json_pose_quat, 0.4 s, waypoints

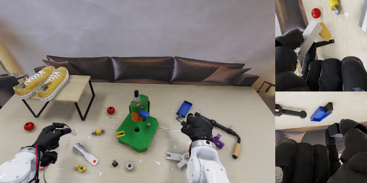R 465 -224 114, 60 40 -69, -68 71 -18, 15, tips -37 -136 193, -18 -152 191, -42 -128 96, -29 -131 86, -8 -124 83. L 432 287 137, 66 -75 6, 61 49 -62, 14, tips -8 143 196, -7 158 181, -28 134 93, -16 135 89, 2 128 78. Camera 83 -17 686, 72 1 -69, 1 -100 -1
{"right": {"position": [0.465, -0.224, 0.114], "rotation": [0.389, -0.374, 0.839, 0.067], "gripper": 0.015, "thumb": [-0.037, -0.136, 0.193], "index": [-0.018, -0.152, 0.191], "middle": [-0.042, -0.128, 0.096], "ring": [-0.029, -0.131, 0.086], "little": [-0.008, -0.124, 0.083]}, "left": {"position": [0.432, 0.287, 0.137], "rotation": [0.529, 0.062, 0.683, -0.501], "gripper": 0.014, "thumb": [-0.008, 0.143, 0.196], "index": [-0.007, 0.158, 0.181], "middle": [-0.028, 0.134, 0.093], "ring": [-0.016, 0.135, 0.089], "little": [0.002, 0.128, 0.078]}}

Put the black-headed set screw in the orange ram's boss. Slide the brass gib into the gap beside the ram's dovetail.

{"right": {"position": [0.443, -0.112, 0.134], "rotation": [0.387, -0.504, 0.766, 0.095], "gripper": 0.000}, "left": {"position": [0.438, 0.262, 0.157], "rotation": [0.563, -0.023, 0.573, -0.595], "gripper": 0.000, "thumb": [-0.009, 0.143, 0.196]}}
